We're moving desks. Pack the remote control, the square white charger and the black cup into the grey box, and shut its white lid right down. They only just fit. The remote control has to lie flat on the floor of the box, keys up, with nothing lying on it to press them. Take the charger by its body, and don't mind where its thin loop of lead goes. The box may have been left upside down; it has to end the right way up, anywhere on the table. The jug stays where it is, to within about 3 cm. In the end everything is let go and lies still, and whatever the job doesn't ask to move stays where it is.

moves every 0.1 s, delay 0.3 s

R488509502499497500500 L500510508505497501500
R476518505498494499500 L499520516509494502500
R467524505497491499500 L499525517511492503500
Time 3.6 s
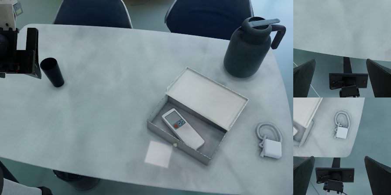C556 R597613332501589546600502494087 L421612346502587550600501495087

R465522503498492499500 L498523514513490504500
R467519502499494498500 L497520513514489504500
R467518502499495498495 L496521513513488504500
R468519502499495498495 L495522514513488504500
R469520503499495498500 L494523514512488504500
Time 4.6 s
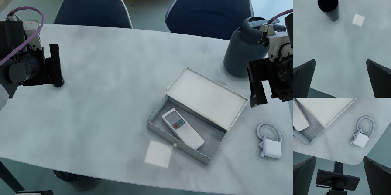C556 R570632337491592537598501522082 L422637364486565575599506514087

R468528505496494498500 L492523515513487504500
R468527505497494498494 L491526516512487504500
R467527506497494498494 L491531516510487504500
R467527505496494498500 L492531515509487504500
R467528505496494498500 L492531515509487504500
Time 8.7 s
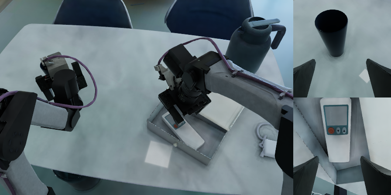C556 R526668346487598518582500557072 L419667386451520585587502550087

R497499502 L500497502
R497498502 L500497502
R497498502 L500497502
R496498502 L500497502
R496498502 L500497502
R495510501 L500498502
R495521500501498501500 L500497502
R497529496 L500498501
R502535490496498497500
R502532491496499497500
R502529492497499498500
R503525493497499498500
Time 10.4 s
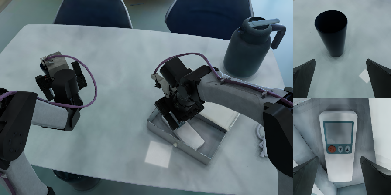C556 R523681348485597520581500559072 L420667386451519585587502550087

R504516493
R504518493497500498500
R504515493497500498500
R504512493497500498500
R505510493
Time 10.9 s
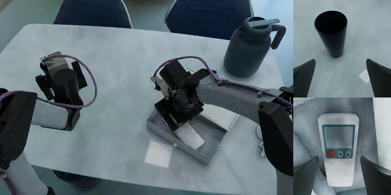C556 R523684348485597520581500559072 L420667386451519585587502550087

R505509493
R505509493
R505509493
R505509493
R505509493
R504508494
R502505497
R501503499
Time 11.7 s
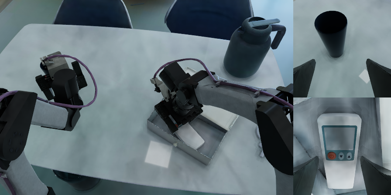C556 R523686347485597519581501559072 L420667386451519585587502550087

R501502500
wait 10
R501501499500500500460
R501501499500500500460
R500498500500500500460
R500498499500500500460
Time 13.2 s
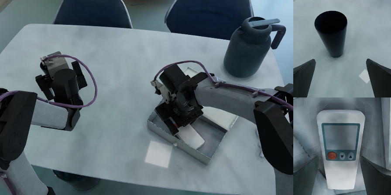C556 R524687346486597518581501559056 L420667386451519585587502550087

R500498500500500500460
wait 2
R498496501500496500490
R496494503500492500490
R494494506500487500490
R492493508501483501490
R490494509501482501490
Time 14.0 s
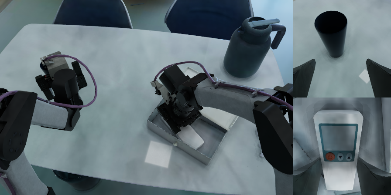C556 R524687346486597518580500560057 L420667386451519585587502550087

R489494510501481501490
R488496510501482502490
R488499510501482502490
R490498508501487502490
R492498505500491502490
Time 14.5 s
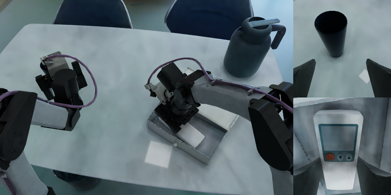C556 R522687348484598514567500574057 L420667386451519585587502550087

R494498503500495502514
R495498503500497501509
R495498503500497501508
R495494504
R495494504
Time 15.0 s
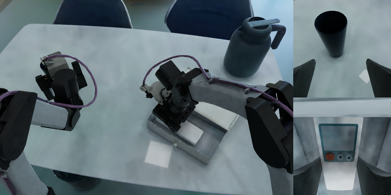C556 R521688349482598512559501581067 L420667386451519585587502550087

R495494504
R495494504
R494480504
R494467503
R491458502502500503500
R488453501504500504500
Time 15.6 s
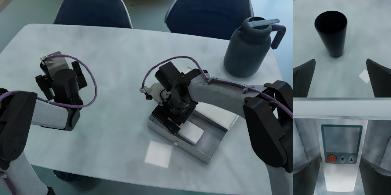C556 R521688349483598510558501582066 L420667386451519585587502550087

R485460496505500505491
R483466493506500505491
R485471491505501505477 L498501501500495500500
R488476491505502505482 L495502503500490500500
R492480491504503504473 L492504504500483500500
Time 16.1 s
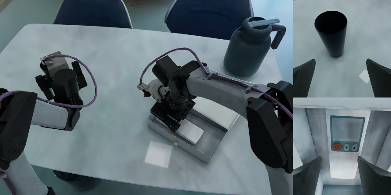C556 R519681347485598508556502583057 L420667386451519585587502550087

R494483489504503504483 L489512503498478499500
R494485489504503503475 L483520507498480499500
R494486488504502503485 L477521512500484499500
R495484493504502503492 L482520507499490500500
R498491494504503503493 L481520508498494500500
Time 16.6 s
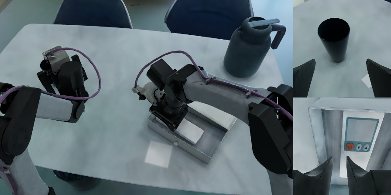C556 R516681342483598508556503583016 L418665390437518576577502564087

R500496496505503503493 L482518509499496499500
R501500494504503502500 L482518512499497499500
R501494495504502502500 L488518507
R498492499504502503500 L492517506497500499500
R497492502504502503500 L493516507497501499500
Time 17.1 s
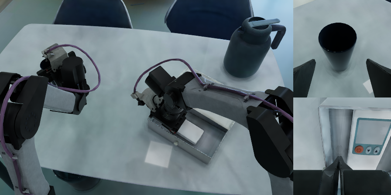C556 R516685339483598508556503583000 L412669395431516570571500570087

R497493502504502503500 L492517507497501499500
R498495501503502502500 L492519506497501500500
R498497500502502501500 L493519506497501500500
R498499499502502501500 L493518506496501500500
R498501500 L493517506496501500500
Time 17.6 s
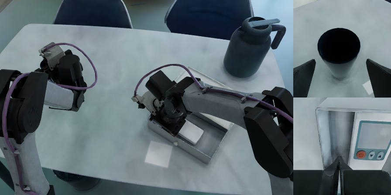C556 R515687340482598510556502583000 L409670398430516570571499571087

R500501498 L494516503496501500500
R501500497 L496516501496502500500
R501500497 L497516500496502500500
R501500497 L497515499496501500500
R501500497 L497516499495501500500
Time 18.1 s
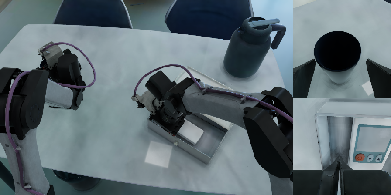C556 R515687341481597512556501583000 L408671400430516570571499571087

R501499497 L497516499495501500500
R501499497 L497515499496501500500
R501500497 L497515499496501500500
R500499497 L496516499495501500500
R500499497 L496516499495501501500
R501500497 L496515499496501501500
R501500497 L497516498495501500500
R501500497 L497516498496501500500
R501499497 L497516498496500500500
R501499497 L497516498495500500500
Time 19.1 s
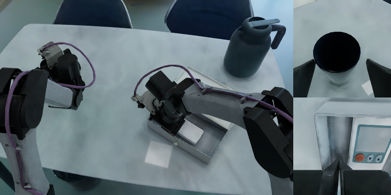C556 R515687341481597512556501583000 L408671400431516570571499570087

R500499497 L497516498496500500500
R500499497 L497515498496500500500
R500499497 L497515498496500500500
R500499497 L497515498496500500500
R499498497 L497515498496500500500
R500498497 L497515498496500500500
R499498497 L497513499496500500500
R499498497 L498509499
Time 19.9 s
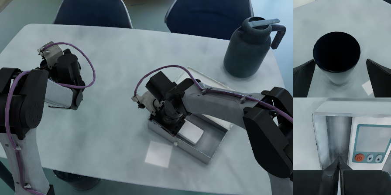C556 R515688341481597512557501582000 L408671400431516570571499570087

R499497498 L499504500
R499497498 L500502501
R498497498 L500502501
R503497504 L498502502500501500483
R508496511 L497502502500501500483
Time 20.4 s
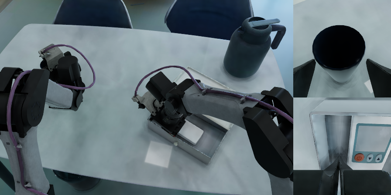C556 R515688341482598512557501582000 L407674399430518569571502571087

R512496518 L497502502500501500460
R515496523 L499501502500501500460
R515495526 L500500502500501500460
R514494528 L500500502500501500460
R514495528 L500485502500501500460
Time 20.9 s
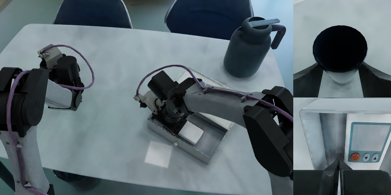C556 R518688343482598511558501581000 L406675400430519569571502571055

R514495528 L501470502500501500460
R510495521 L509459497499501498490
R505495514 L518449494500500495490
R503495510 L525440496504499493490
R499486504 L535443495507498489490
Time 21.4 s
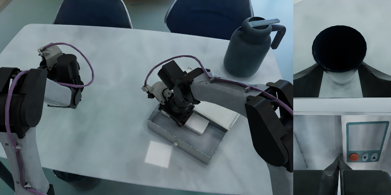C556 R523688351481598511559502581000 L406674398430524568571509570055

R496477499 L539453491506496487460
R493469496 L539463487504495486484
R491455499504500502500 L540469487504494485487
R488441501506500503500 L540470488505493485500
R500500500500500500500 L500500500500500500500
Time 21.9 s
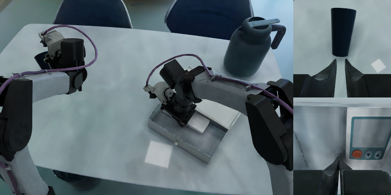C556 R525688348484598507558504582000 L418662392434540563572512568002

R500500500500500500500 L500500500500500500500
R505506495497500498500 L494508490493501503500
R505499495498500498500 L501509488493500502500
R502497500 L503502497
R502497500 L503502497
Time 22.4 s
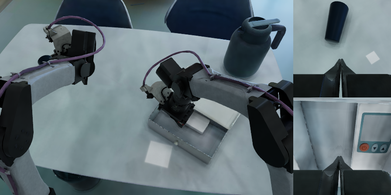C556 R524685345485599504557505582000 L424660389435547559572512569000

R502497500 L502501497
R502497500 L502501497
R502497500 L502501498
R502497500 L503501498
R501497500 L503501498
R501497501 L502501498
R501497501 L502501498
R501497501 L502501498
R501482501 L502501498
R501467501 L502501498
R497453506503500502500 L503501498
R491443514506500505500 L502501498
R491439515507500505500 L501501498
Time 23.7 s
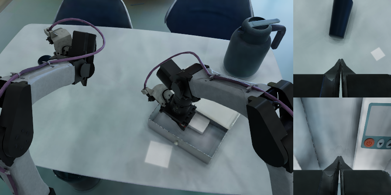C556 R526684342490599498557508582000 L424661389435548559572512569000

R503443510508499506514 L495503503497501497514
R514448506509498506509 L490505507494502494514
R519454502507497506506 L489505511494503492512
R529465499506496505508 L485505515494504491519
R535477495505494505511 L485507516492506490519
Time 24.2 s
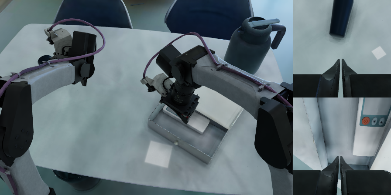C556 R526667343488599500556507582011 L424662389436551558572513568014

R538484490503493504507 L485508517491507489510
R539487490504492505512 L485508517491507488518
R537490491505492506512 L486508518491508488518
R537492491505491506507 L487507518492508488511
R536495491505491506512 L486508518492508488519
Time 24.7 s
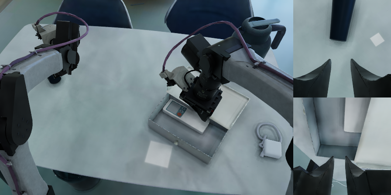C556 R542659340486599502554506584023 L415664394445565553575511565040

R536498492505491506512 L486508518492508488518
R535499492505491506507 L486507518492508488510
R535500492505490505512 L486509518492508488518
R535501492505490505511 L486511519492508488518
R534502493505490506507 L486513519493507488510
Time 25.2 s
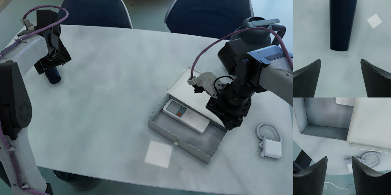C556 R560660335482598504549506587042 L408667400458578545580508560068

R534505494506490506511 L490519516496506491500
R533507494506489506511 L494525513499505494500
R532507493506489505507 L497527509499505496500
R532509494506489505511 L497526509500504497500
R530509496507490505511 L496523507499503498500
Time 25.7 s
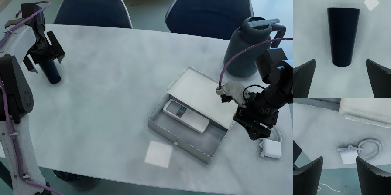C556 R577663330479598503543506590064 L402674405470587539583504556085

R526508497507490504507 L495520505
R520506498507491504500 L496517504
R515504500506492504508 L496512506
R511503501506493503508 L496510506
R508502502506494503500 L495510505
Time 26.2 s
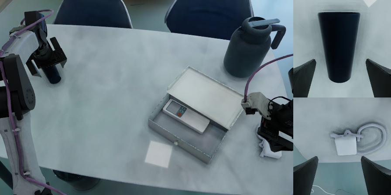C556 R591669325475597504537506593075 L401682408473588539584503554085

R506503502505496503500 L495508506
R506502503504497503500 L495506506
R505501502504497503500 L496505506
R505502502503497503500 L496505506
R505504501503497503500 L496505506
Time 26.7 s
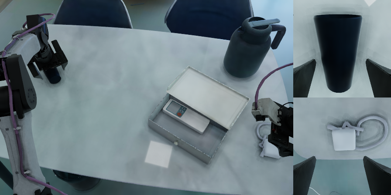C556 R596671324473596505532504595083 L401686409473588538584503554085

R503503502503498503500 L496504505
R500503502502498503500 L496503504
R498502503502499502500 L496501504
R497502503502499502500 L497501504
R497501503 L497501504
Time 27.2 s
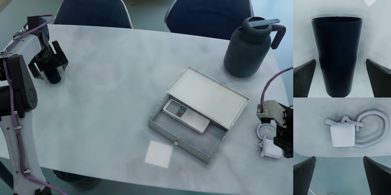C556 R598671324473596506530503595083 L400687409473588538584503554085

R498501503 L497501504
R498501503 L497501504
R498501503 L497501503
R498500503 L497501503
R498501503 L497501503
R498501503 L497501503
R498500503 L497501503
R497501503 L497501503
R498501503 L497501503
R498501503 L497501503
R498501503 L497501503
R498500503 L497501503
R498500503 L498501503
R498500503 L499501502
R498500503
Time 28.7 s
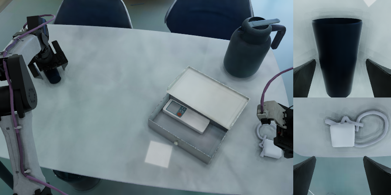C556 R598672324473596506530502596083 L400687410473588539585502553085

R498501502
R498501502
R498500502
R498500502
R498500502
R498500502
R498500502 L499500499501499500460
R499500502 L498500499501500500460
L499501497499500500460
L499502494498500500460
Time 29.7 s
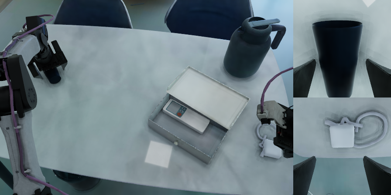C556 R598672324472596507529502596083 L400687411473588540585501553068

L500502495498499500460
L500502495498499500460
L503488491
L506473487
L506470488
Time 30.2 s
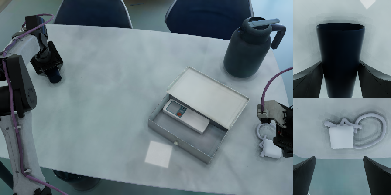C556 R598672325471595507529502596083 L399687411473587541585501553054

L514461487502505501490
L522451488504509501490
L525448485504511501490
L534456484504517500490
L540470479502523500490
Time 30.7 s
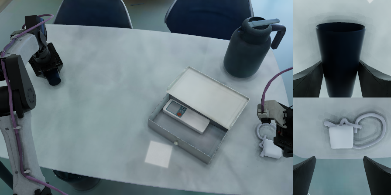C556 R598672325471595507529501596083 L400684406475589537586503551054

L544482476500527500490
L545484476500528500490
L545482477501529500490
L544480477502529500490
L543479477503530500490
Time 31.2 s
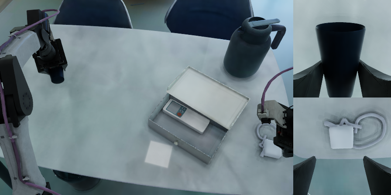C556 R598672325471595507529502596083 L413676401485589544596502528054

L543480476503530500490
L544482476502530499490
L544482476502529499490
L544483475502529499490
L544484473502529499490
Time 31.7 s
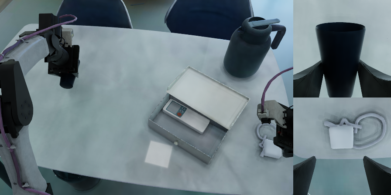C556 R598672325471595507529502596083 L427673394502589546600502493054

L543484472502530499490
L543485471501530499490
L543485471501530499490
L543486471501530499490
L542486470501529499490
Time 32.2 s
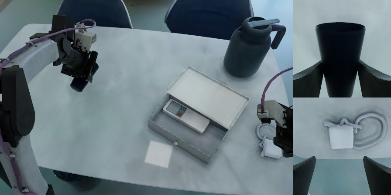C556 R598672325471595507529502596083 L443670388519588543591501458054

L542486470501529498490
L541485470501529498490
L541485470502529498490
L541483472502530498490
L542481473503530497490
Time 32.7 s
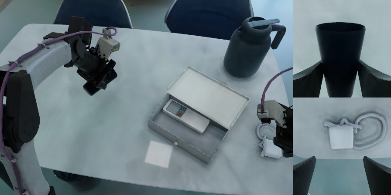C556 R598672325471595507529502596083 L458669380532589532570500429054

L542479476504529497490
L543477479505529496490
L543478479504529496490
L542481478503529496490
L542485478502529496490
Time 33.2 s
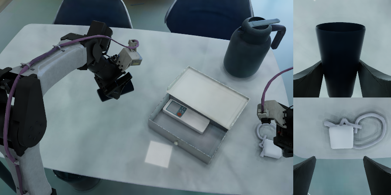C556 R598672325471595507529502596083 L472668371541589517541499409054

L542490477501529497490
L542493477500529497490
L541493477500529497490
L541492477500529497490
L541491476500529497490
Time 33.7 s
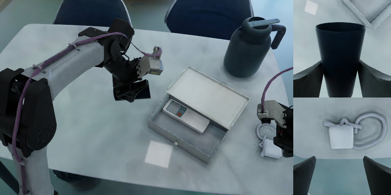C556 R598672325471595507529502596083 L488663364546589502506500400054

R499511500 L542491476500529496490
R499521501500498500500 L540492477500528496490
R497521496498498501500 L529494482500521496490
R495521493497498501500 L525494484500518496490
R495519497 L522493483499517497490
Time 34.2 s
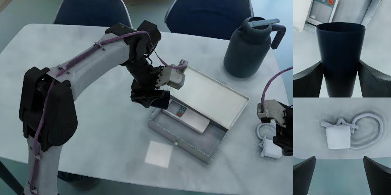C556 R598674327472595510529499596083 L503661357544588485471498404054

R495519497 L522494484499516498490
R495518495497499501500 L521495484499514497490
R494515495497498501500 L519496484499512497490
R494513496 L515495485498510498490
R494512497 L513495487498509498490
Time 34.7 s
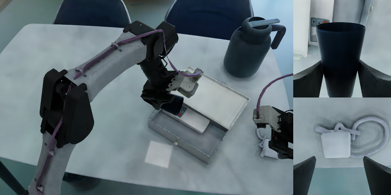C556 R598681326472595509528500596083 L511660354542588478452500412054

R493511497 L513496487498508498490
R493512497 L512496486498508498490
R493512496 L512496486498508498490
R494509496 L510496487498506498490
R494505495 L508497489497504498490
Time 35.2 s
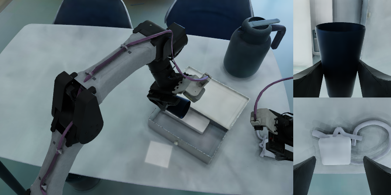C556 R598685327471595508528500596083 L515660353540588474444501417054

R495503496 L505497489497503499490
R495503496 L504497489497502499490
R495503496 L504497489497502499490
R495503496 L503497489497502499490
R495503496 L504497489497502499490
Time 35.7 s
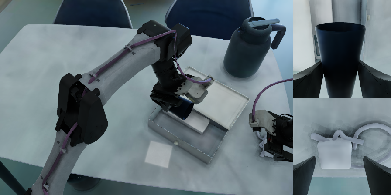C556 R598687327471595508527500596083 L517659352539588473440502420054

R495503496 L504497489497502499490
R496502496 L504497489497501499490
R497502497 L504497489497501499490
R498501498 L503497488497501499490
L503497488497501500490
L502498488496501500490
L502497488496501500490
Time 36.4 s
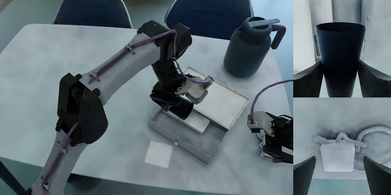C556 R597688326471595506526502596083 L517659352539588473440502420054

L503497489497501499490
L503497489497501499490
L502498488497501500490
L502498488496501500490
L502498488496501500490
L503497489497501499490
L503498489497501499490
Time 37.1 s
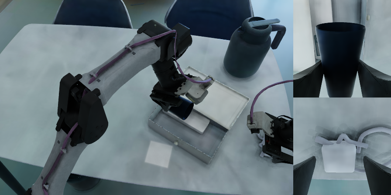C556 R596688326471595506527502596083 L517659352539588473440502420054

L502498488496501500490
L502498488496501500490
L503497489497501499490
L503497489497501499490
L502498488497501500490
L507509486496501500490
L512521484496500501490
L512533480495500502490
L509538476494499503490
L503526478494498503490
L496520479494498503490
L494516481496498502490
